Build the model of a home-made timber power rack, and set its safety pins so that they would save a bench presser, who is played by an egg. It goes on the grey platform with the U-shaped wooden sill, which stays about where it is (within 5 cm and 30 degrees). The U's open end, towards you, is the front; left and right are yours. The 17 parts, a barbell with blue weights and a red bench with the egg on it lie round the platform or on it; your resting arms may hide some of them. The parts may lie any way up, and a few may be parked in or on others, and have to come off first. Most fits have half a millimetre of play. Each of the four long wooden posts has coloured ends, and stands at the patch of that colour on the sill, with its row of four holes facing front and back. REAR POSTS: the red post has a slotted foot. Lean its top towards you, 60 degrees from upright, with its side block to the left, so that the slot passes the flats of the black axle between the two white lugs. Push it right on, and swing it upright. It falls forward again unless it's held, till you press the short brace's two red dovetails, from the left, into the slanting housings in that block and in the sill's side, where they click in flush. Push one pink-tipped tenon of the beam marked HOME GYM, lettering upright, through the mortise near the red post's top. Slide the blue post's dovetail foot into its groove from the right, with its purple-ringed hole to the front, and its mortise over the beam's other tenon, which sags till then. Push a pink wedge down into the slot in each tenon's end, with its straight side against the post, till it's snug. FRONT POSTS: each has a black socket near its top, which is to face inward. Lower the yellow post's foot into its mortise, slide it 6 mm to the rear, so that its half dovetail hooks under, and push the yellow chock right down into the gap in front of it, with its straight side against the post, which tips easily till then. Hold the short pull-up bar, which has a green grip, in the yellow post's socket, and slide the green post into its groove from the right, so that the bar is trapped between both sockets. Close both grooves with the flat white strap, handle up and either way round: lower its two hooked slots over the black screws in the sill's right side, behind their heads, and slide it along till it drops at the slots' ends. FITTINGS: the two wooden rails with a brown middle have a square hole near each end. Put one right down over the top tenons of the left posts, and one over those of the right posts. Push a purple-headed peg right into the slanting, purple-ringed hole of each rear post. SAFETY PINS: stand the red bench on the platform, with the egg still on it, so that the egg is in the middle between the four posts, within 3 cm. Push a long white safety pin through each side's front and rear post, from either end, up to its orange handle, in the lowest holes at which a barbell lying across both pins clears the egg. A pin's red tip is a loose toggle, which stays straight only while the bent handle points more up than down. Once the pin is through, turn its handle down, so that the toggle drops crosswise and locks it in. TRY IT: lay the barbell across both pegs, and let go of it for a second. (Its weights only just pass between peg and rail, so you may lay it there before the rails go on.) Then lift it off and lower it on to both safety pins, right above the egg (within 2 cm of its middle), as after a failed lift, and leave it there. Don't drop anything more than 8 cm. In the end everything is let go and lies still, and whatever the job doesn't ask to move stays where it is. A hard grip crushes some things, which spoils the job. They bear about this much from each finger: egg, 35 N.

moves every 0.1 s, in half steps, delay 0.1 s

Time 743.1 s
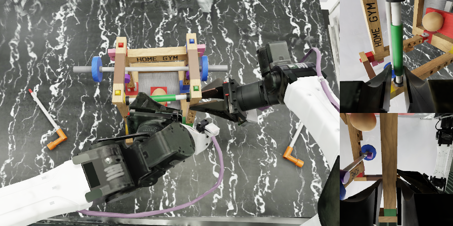C570 R515656313413550498501498400020 L490646313517550585502586449013

R498500496 L510498501
R498500496 L508498502
R498500496 L508496502
R498500496 L508496502
R498500496 L508498502
R498500496 L508498502
R496500496 L510498499
R496500494 L512498499500502498490
R496500494 L514498499
R496500494 L516496499
R496500494 L518498497
R496500494 L520498497500504494490
R496500494 L520498497500504494490
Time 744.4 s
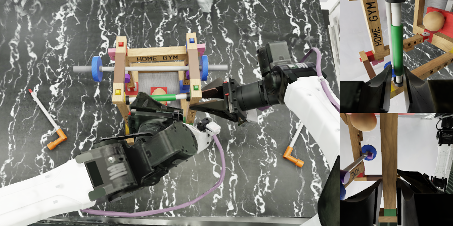C570 R515656313413550498501497400020 L490646313515550585502586449013

R496500494 L520498497500506494490
R496500494 L520496497500506494490
R496500494 L520496497500506494490
R496500494 L520496497500506494490
R496500494 L518498497500506494490
R496500494 L518498497500506494490
R496500494 L514498497500504496490
R496500494 L508496498
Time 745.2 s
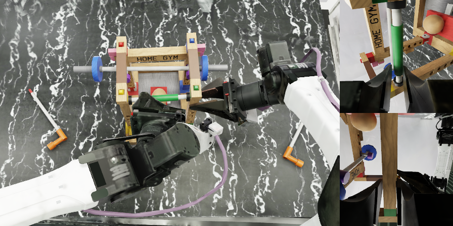C570 R515656313413550498501497400020 L491646313516549585503586450013

R496500494 L508496498
R496500494 L508496498
R496500494 L508496498
R496500494 L506496498
R496500494 L506496498
R496500494 L506496498
R496500494 L506496498
R496500494 L506496498
R496500494 L506496498
R496500494 L506498498
R496500494 L506498498
R496500494 L504498500
R496500494 L504498500
R496500494 L504498500
R496500494500496500528 L504498500500502496528
R496500494500496500528 L504498500500502496528
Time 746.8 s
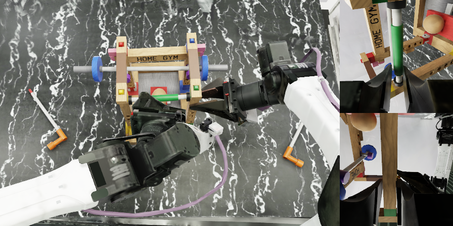C570 R515657313414552498501497400023 L492646313518550585503586449015

R494496494500496504523 L500500498500500500525
R498480504505498512500 L464526502495494518500
R500472508509500514500 L446542501493490528500
R498472508509498514500 L446544501493492528500
R498474508507498514500 L450542499493492528500
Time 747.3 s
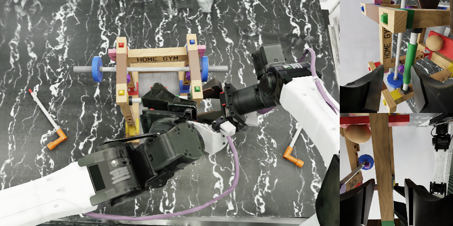C570 R514660311417555494503493400046 L498642313527545585511587451040

R498474508507500514500 L454536498493492526500
R498478508505500512500 L468520498495494520500
R498484508504500508500 L480512497497498512500
R496488506504500504500 L490508497498498508500
R498492506 L496504498
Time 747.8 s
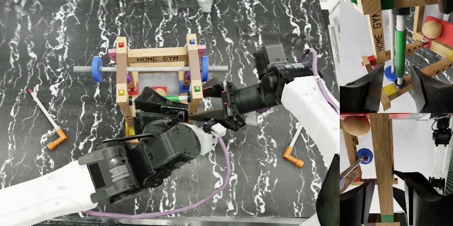C570 R514657311414550494504495400046 L493646313519550585503586449040

R498496506
R500496504
R500498504 L504500500
L504500500
L504500500
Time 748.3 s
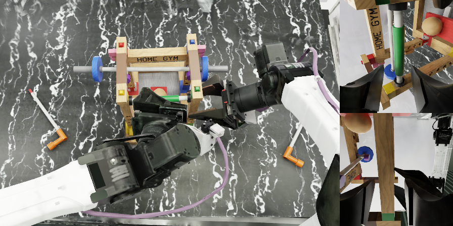C570 R514657312414550495504496400046 L492646313518550585503586449040

L504500500
L504500500
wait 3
R502502502 L500500502
R506504506498504498500 L498502502500498502500
R518496505 L495494488
R530490504 L495486474
R540482502 L490480464
R542480496 L490472454
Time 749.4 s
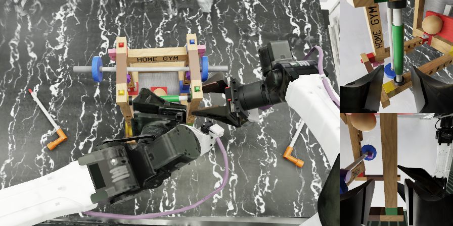C570 R517655314413550498500497400046 L492646311516550585501586449040

R539484488494496498500 L488464455
R533490484492496498500 L486460461
R527496483492494498500 L488460467
R517500481492494498500 L491466478
R513500483492494498500 L491472480
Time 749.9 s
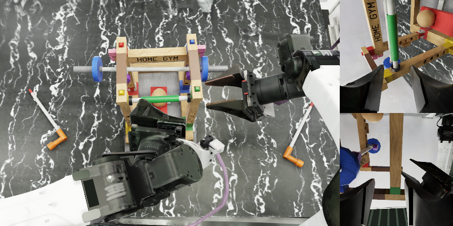C570 R524650315414550499500499400046 L491643304517550585501586449040

R513502485492496498500 L491472482
R515500487492498498500 L491470480
R517500489494498498500 L493466478
R517500489494498498500 L493466478
R511502489494496498500 L493470482
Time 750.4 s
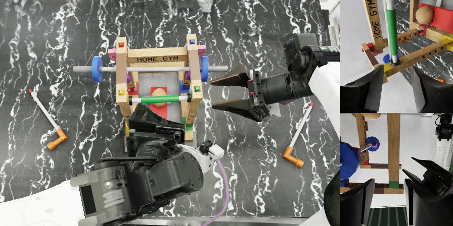C570 R526649315413550499500498400046 L490642302516551585500586449040

R507506488494496498500 L493474488
R503508488492496498500 L494478492
R501510488492496498500 L496478494
R501510490494498498500 L498476494
R502510492494498498500 L498476494
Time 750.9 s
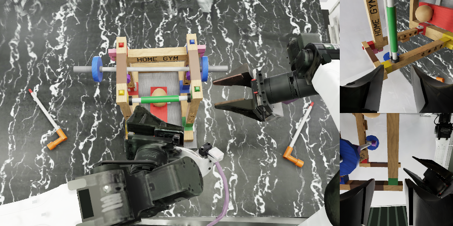C570 R527648314413550498501498400046 L489642301516551585501586449040

R502508492 L498478496
R502508494 L498486496
R502508496 L498496498
R502506498
R502504498 L500504500
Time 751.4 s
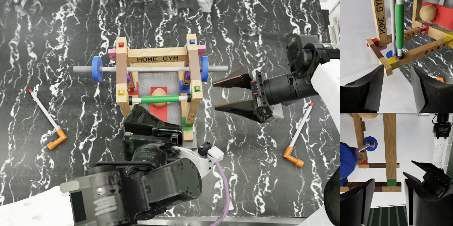C570 R527649314413550496502496400046 L489638300516549585503586449040

L502504502
L502504502
L502504502
L502504502
L502504502
L502504502
L502504502
R508514500506496494492 L490476499498502496500
R518528499511494487492 L478450495495502490500
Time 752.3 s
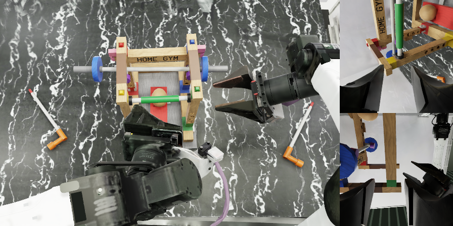C570 R527649313414551496502496400045 L489638300516550585503586449040

R526540499515490481494 L466424492493502486500
R522536499513492483500 L467428490493502486500
R524542499515488481500 L454432492489498483500
R526544497519486479500 L442448493483496481500
R532550498523486477500 L432454495479496479500
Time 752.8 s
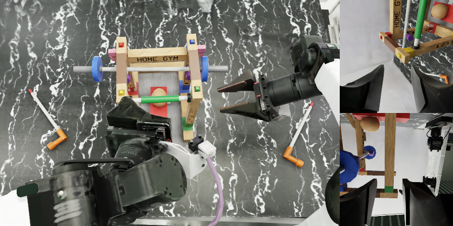C570 R532655313419559496507503400039 L484625299521549585511585448040

R542558500527482471500 L422454494476492469500
R548566500530478466500 L415458492474490461500
R538552500525482473500 L439476491478494469500
R546558498525478471500 L446492493476492467500
R552562497524476467500 L452504492474492465500
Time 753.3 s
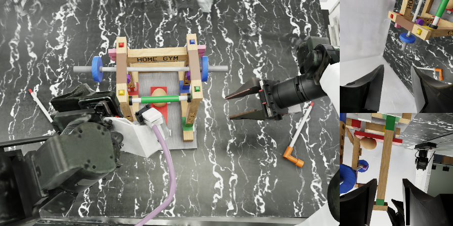C570 R539663312430571497518514403039 L468615300524551583532576444040

R564568499528472461500 L448514497472486459500
R572572498528470459500 L442516499474484453500
R578570496528468457500 L452524494473484451500
R582570496526466457500 L460538496473484451500
R586566496524464455500 L474548501473484449500
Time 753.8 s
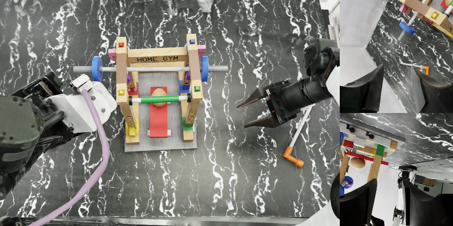C570 R551673310447585498536521409039 L454615301525554581558558443040

R590562497522462453500 L482552505475484449500
R594558495518460453500 L486552507479482447500
R598556495516460453500 L488548509481482445500
R602552493512460451500 L489552511483482443500
R604550491510460451500 L489554513483482443500
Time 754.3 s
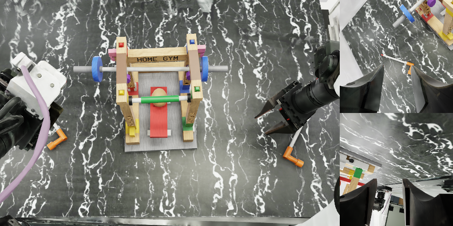C570 R566681308469595498559517421039 L443625302524557578581533451040

R602544491508460454500 L493558510483484447500
R594538491506464458500 L498552508485488451500
R582530494504468462500 L506544506488492457500
R570528498502474468500 L510536501490496464500
R558526501501478474500 L514530499492500470500
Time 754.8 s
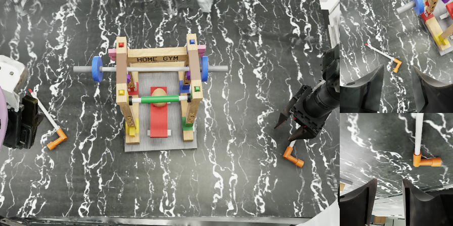C570 R580687305490599496575505434039 L437635303524559577593509464040

R550526501501484478500 L514526497493500474500
R542526502501486480500 L512524497493502478500
R536522502501488484500 L512522497495502480500
R532520504503490484500 L510522499495502482500
R532518506503490486500 L510522499495502484500
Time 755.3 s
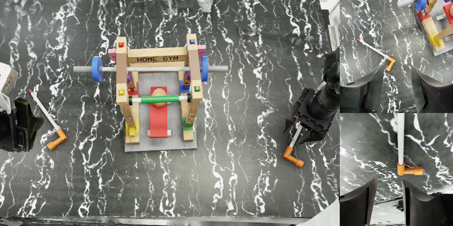C570 R586689304498600494580498440039 L435639301526560576595499468040

R530520504503492486500 L510520499495502484500
R528516507503492486500 L512518499495504486500
R522514507503496488500 L514514501497506488500
R518510507503496490500 L516508501499508488500
R514508507504498492500 L516508503499508490500
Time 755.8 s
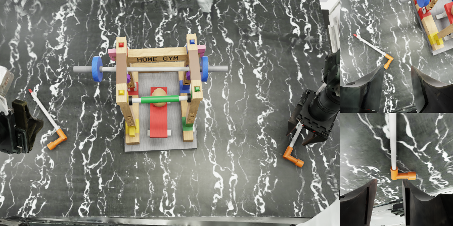C570 R588691304502600494582495443039 L435640301527560575595495470040

R514508507502498492500 L516508503499506490500
R512508507502500492500 L516508503500506492500
R512508507502500494500 L514506503500506494500
R510506507504500494500 L508500504502504496500
R508504506 L504498502
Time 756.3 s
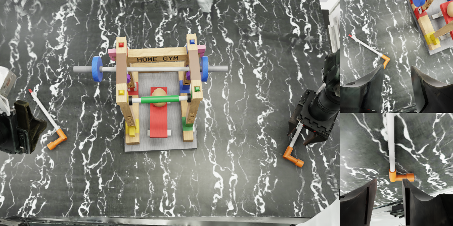C570 R590692304504600495582494443039 L436641301531560574594492468040

R504502504 L502500502
hold
hold
hold
hold
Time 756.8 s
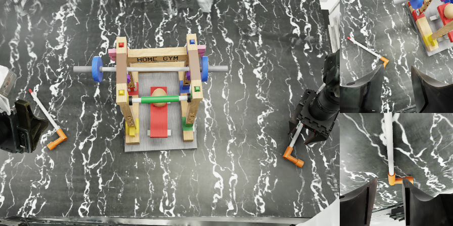C570 R590692305505600496582493443039 L437641301531559575594491467040

R500508500500500502500
R502520502502498504500
R502528502502498506500
R502532502502498506500
R498524504502498506500
R494522506502498506500
R494520506502500506500
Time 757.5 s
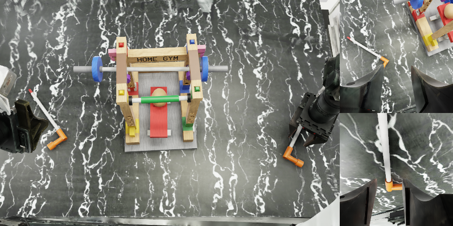C570 R592696304505600496583493444039 L437641301531559575594491467040

R492518506502500506500
R492522502
R492522502
R494520502
R494514504
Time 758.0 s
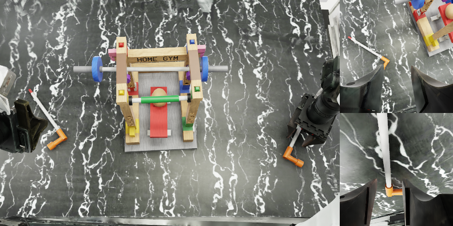C570 R592699305505600497583494444039 L436641301531559575594492468040

R494508504
R492506504
R492504502
R492504502
R492504500
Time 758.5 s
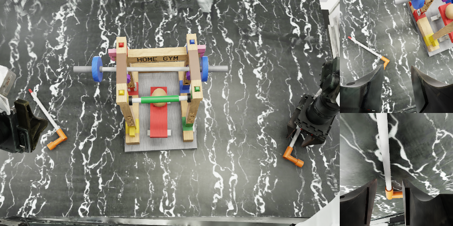C570 R592700305505600497583494444039 L436641301531559575594492468040

R494504500
R496502500
hold
hold
R500500500500500500461
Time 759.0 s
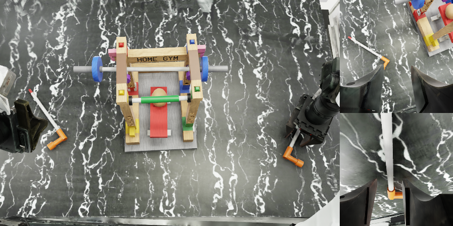C570 R591700305503600497583496444033 L436641301531559575594492468040

R500500498500500500461
R500500498500500500474
R500500498500500500493
R500500500500500500493
R500500500500500500493
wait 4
R500480498 L500500500500500500491
R498458496 L500500500500500500491
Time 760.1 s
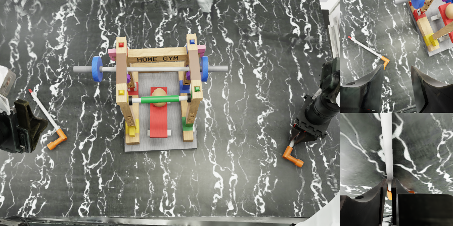C570 R591700305503600497583496444008 L436641301530559575594492468038

R484438497502506508493 L500500500500500500493
R472418503507510514493
R453402514515516523493
R439394527523522529493
R443412525521522525493
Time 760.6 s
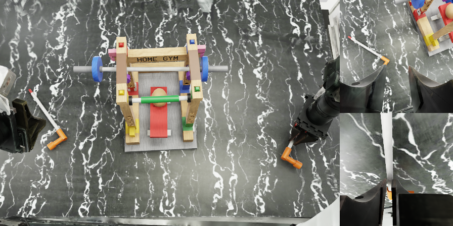C570 R586693304494600499581504441008 L436641301530559575594492468032

R437414525521524529493
R429414526522524533493
R437420525519522529493
R433410525522522531493
R427406526522522533493
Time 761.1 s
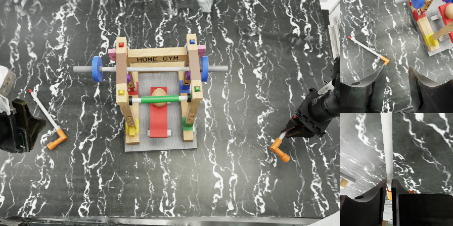C570 R576683307477597511569524432008 L436641301530559575594492468032

R431412524520520531493
R425406524520520533493
R423402522520520535493
R425404520518518535493
R421398518518518537493
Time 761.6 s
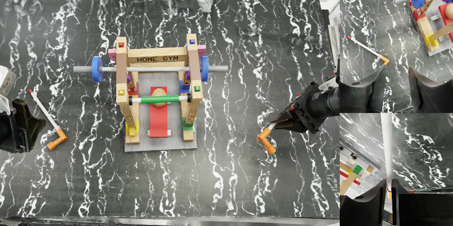C570 R567673309465591521558539428008 L436641301530559575594492468032

R419396516518518539493
R419396514518516539493
R417392512518514539493
R417392512518514539493
R417392512518514541493
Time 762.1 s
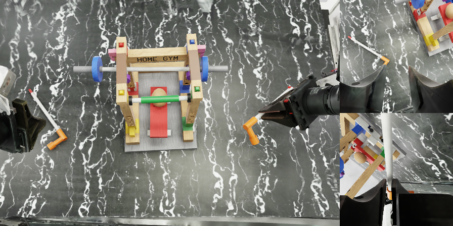C570 R555659311452582531543553427008 L436641301530559575594492468032

R417390514518512543493 L522496499508500494500
R417390512516510543493 L546492496517500487500
R422402510514508539493 L558490497521500485500
R422404510514506539493 L563468513533498482500
R424404510514504539493 L562444535541492480500
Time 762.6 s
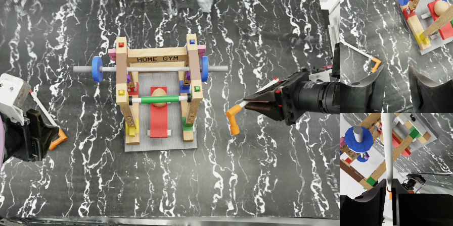C570 R542646313440570539527564428008 L445642297538554575592489462032

R436416509514502535493 L550446542537490482500
R442422509514502531493 L552438543537490482500
R446428509512500529493 L554430543539490480500
R450430507511500527493 L558432539537492480500
R448430509513498527493 L564432535535492478500
